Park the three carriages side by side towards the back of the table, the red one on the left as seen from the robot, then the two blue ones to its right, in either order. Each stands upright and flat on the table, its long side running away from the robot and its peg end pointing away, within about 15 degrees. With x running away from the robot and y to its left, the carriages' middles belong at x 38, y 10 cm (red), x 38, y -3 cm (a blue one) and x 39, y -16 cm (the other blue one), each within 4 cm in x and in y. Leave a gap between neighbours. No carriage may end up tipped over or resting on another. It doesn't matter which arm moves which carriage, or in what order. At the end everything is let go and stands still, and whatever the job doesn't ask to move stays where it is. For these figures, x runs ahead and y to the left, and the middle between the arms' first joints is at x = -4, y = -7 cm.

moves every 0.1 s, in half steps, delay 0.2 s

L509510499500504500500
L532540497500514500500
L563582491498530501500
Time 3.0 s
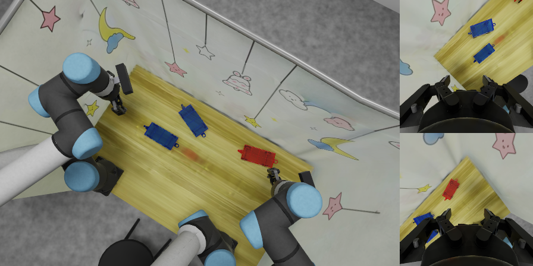C582 R562719233504600501527500404085 L427720313503600502531501405085

L595636478500548503500
L619684460498566504500
L629722436499580506500
L598684441499566506500
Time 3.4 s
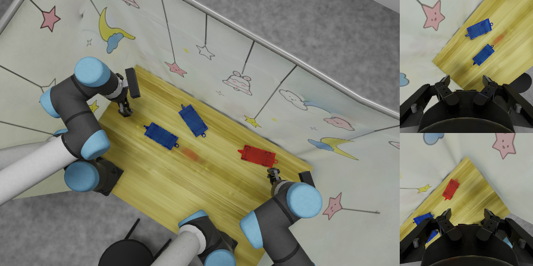C582 R562718233504600501527500404085 L436730312503600502517501402085

L587696422499572506500
L569700408499576506500
L553708395499580506500
L535702391499580506500
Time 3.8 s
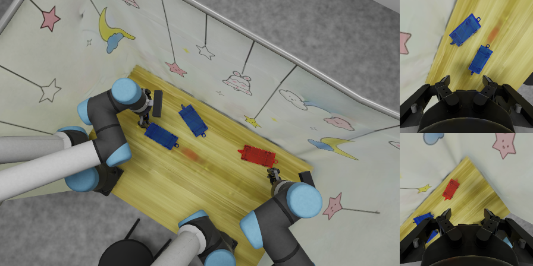C582 R562718233504600501527500404085 L449753304502600501487501401085

L516674399498570504500
L501634420498554504500
L494588447500536503500
L491554467500522503500
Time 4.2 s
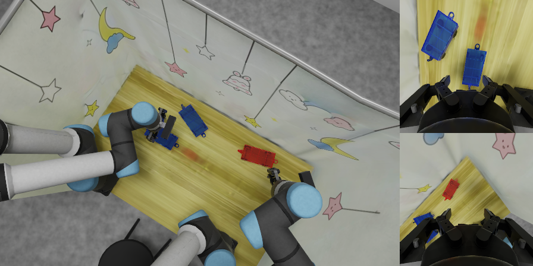C582 R562718233504600501527500404085 L454775292501600500457501410085

L492530481500512503500
L493516490500506503500
L494510495
L493508497
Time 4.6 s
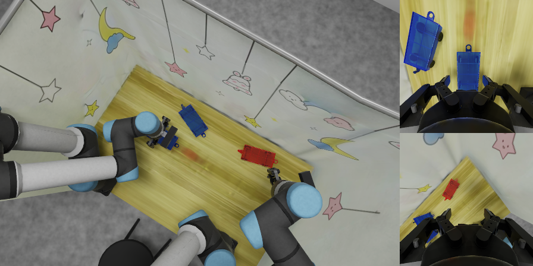C582 R562718233504600501527500404085 L454781289501600500449500414085

L493506497
L494504499
L497502500
hold
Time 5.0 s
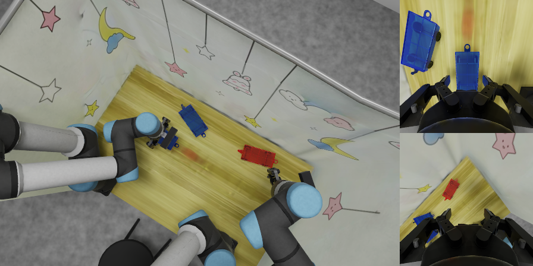C582 R562718233504600501527500404085 L454782288500600500448500414085

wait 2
L497510500
L494522499
L493532497
L494540499
L496544498
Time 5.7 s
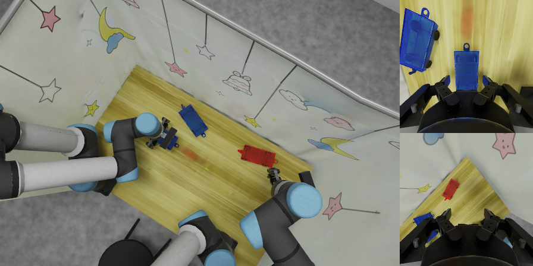C582 R562718233504600501527500404085 L453783288499600500448500414085

L497546500
L500548500
L500542500
L500528500
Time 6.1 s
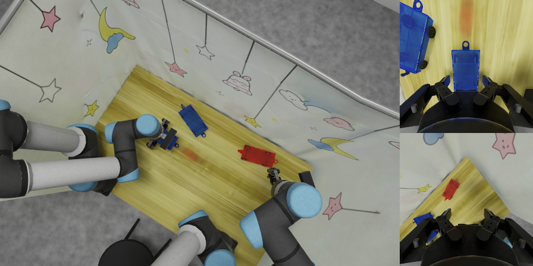C582 R562718233504600501527500404085 L452788288499600500448499414085

L500514500
L500500500500500500470
L502492499500500500470
L503488500500500500470
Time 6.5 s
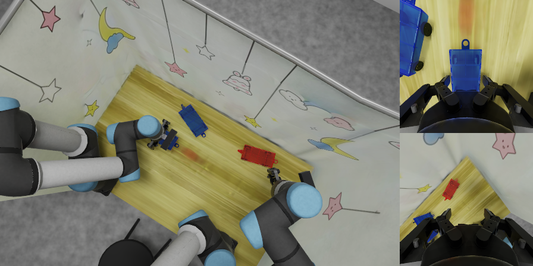C582 R562718233504600501527500404085 L452792288499600500448499414085

L503484500
L506474501500500497482
L506466501500500497487
L516444501500516497487
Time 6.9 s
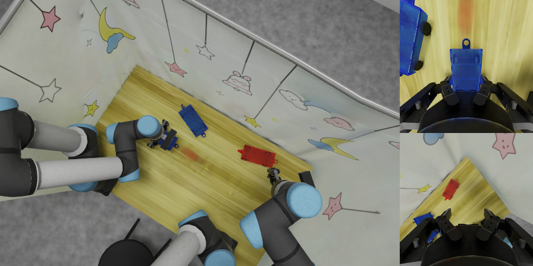C582 R562718233504600501527500404085 L452792288499600500448499414068

L527424500500530497487
L544406500500546497490
L562394500500558497490
L554414500500546497490
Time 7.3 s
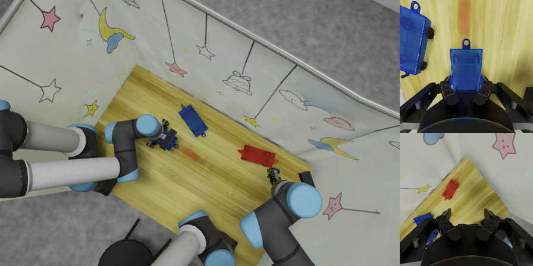C582 R562718233504600501527500404085 L453786288499600500444499417068

L542438499499534498490
L527462500500520500490
L516478501500510500490
L510486500
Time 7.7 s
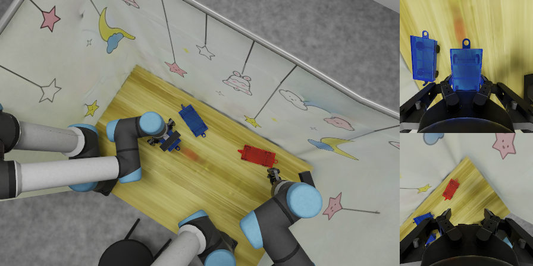C582 R562718233504600501527500404085 L459776288499600500428499430068

L507490500
L506492501
L504496499
L503498500
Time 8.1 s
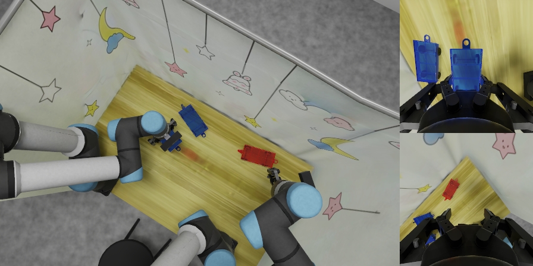C582 R562718233504600501527500404085 L460775288499600500427499432068

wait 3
L503500500500502500490
L516498501500508500490
L534496500500520500490
L559492499500534500490
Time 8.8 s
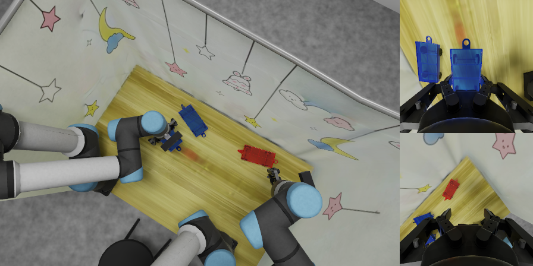C582 R562718233504600501527500404085 L460774288499600500427500432068

L583490499500548500490
L608488499500562500490
L628488496500572500490
L646492493500582500490
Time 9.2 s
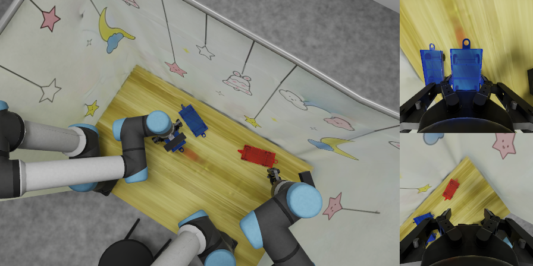C582 R562718233504600501527500404085 L466773288500600500419500441068

L658496489500588500490
L667504488500594500490
L671510484500596500490
L672518482500598500490
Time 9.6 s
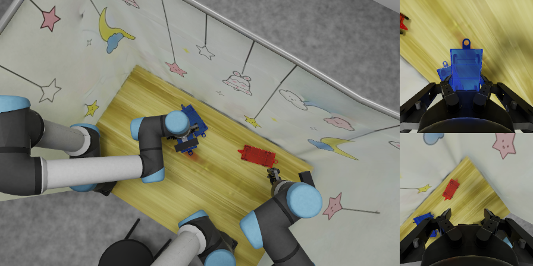C582 R562718233504600501527500404085 L483772287500600500405500470068

L667524478501596502490
L660530475500594503490
L649534474500588503490
L633536475500578503490
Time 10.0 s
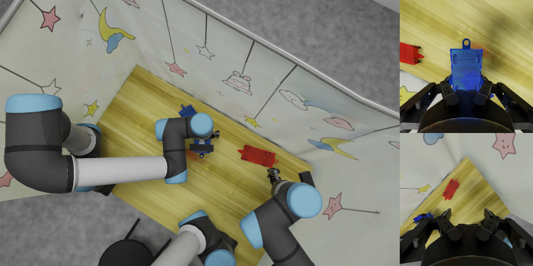C582 R562718233504600501527500404085 L506773285501600500401501515068

L614534477500568503490
L592532480500556500490
L565526485500540500490
L542518489500526500490
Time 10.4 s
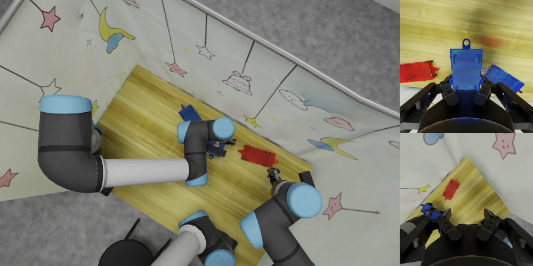C582 R562718233504600501527500404085 L522777282500600500411500545068

L523512494500516500490
L512508496498508501490
L506506498
L502506499
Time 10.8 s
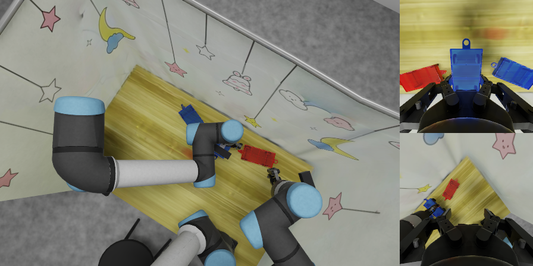C582 R562718233504600501527500404085 L527778281501600500416500554068

L500504500
L498504501
hold
hold
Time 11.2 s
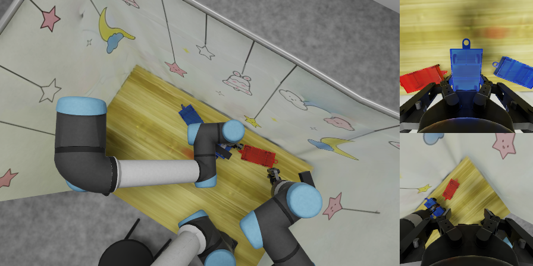C582 R562718233504600501527500404085 L527779281500600500417500555068

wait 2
L498512501
L500522500
L499534498
L499544498
L497544500
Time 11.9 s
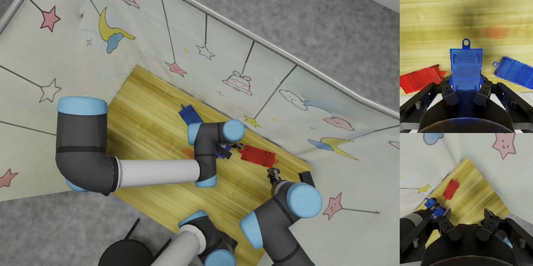C582 R562718233504600501527500404085 L527780281500600499416500555068

L497546500
L497548500
L497550500
L497544500
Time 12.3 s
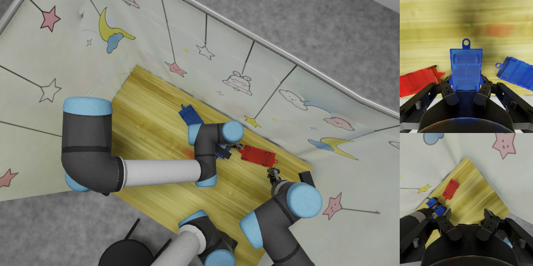C582 R562718233504600501527500404085 L527785281500600499416500555068

L497536500
L496526498501500502516
L496518498501500502516
L496512498501500502516
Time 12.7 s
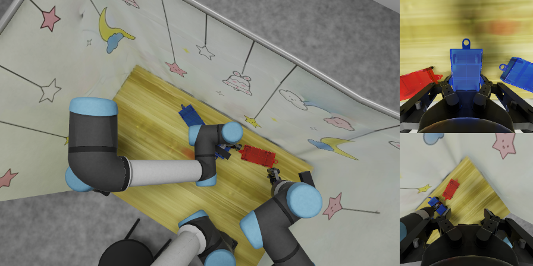C582 R562718233504600501527500404085 L528790281500600499416500555068

L496508498500500500516
L496476498500500500511
L497444500
L486416508500488500500
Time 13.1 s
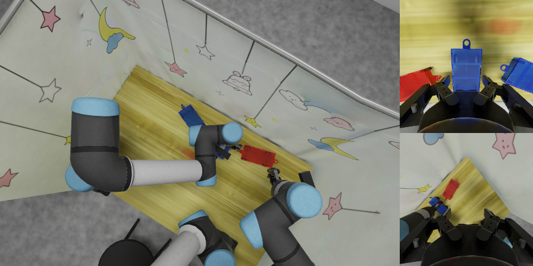C582 R562718233504600501527500404085 L527791281500600500416500555084

L473396517502476499500
L477412516502478499500
L482436516502482499500
L490458510502488499500
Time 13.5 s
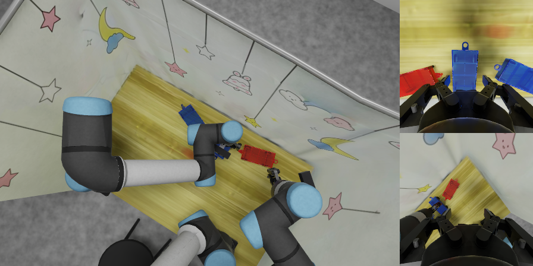C582 R562718233504600501527500404085 L525782282499600500413499550084

L495476506
L500484503
L501488502
L501490502
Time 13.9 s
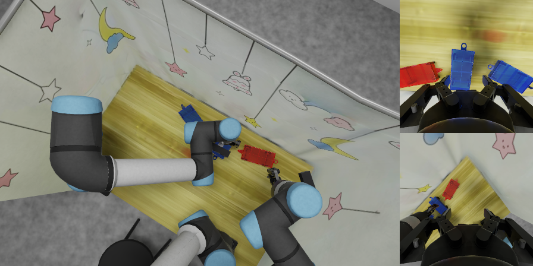C582 R562718233504600501527500404085 L524778283499600500411499546084

L501494502
L501496502
hold
hold
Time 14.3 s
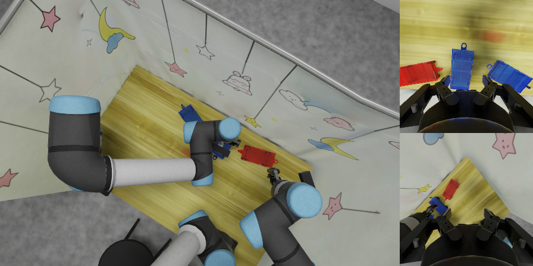C582 R562718233504600501527500404085 L523777283500600501411499545084

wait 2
L497502502498498501500
L485504513500486500500
L468506531500468500500
L445508547500446500500
L423512564500424500500
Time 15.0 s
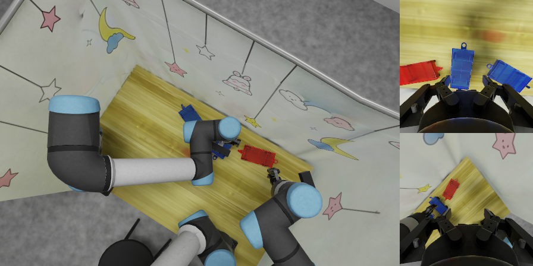C582 R562718233504600501527500404085 L523777284500600501410500544084

L402516576500408500500
L388518584498394501500
L376520585498388501500
L374520582498386501500
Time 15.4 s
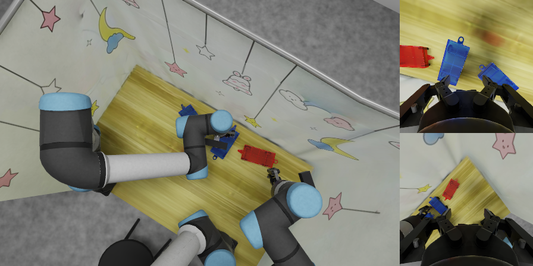C582 R562718233504600501527500404085 L514778292500600501401500512084

L375520573500390500500
L385518563500400500500
L400516550500414500500
L423514536500436500500
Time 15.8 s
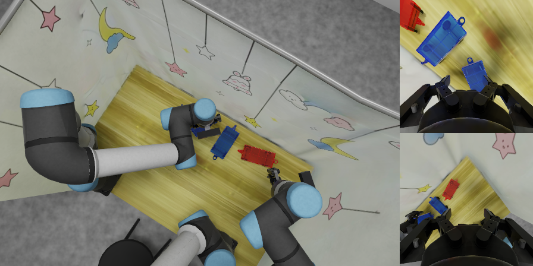C582 R562718233504600501527500404085 L500780302500600500406500466084

L448510523500458500500
L467508512500476500500
L481506504500488500500
L488504501498494501500
